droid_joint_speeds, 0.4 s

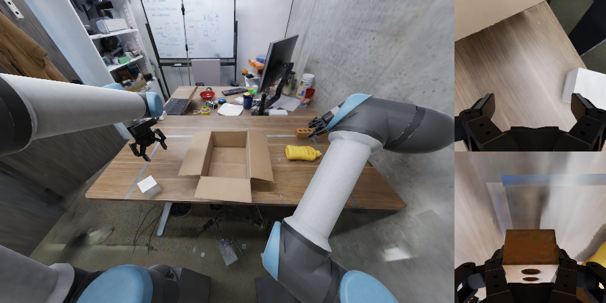R joints -216 -32 48 -79 -59 46, 744 -474 57, 0 64 -77, -100 0 0, 48. L joints -174 -79 105 -102 -106 127, 461 362 151, -22 -30 -93, -87 49 5, 85. Camera 32 17 615, 69 3 -72, 2 -100 -2

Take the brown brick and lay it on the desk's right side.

[0.00, 0.00, 0.00, 0.00, 0.00, 0.00, 0.91, 0.23, 0.12, 0.05, 0.08, 0.02, 0.59, 0.01]
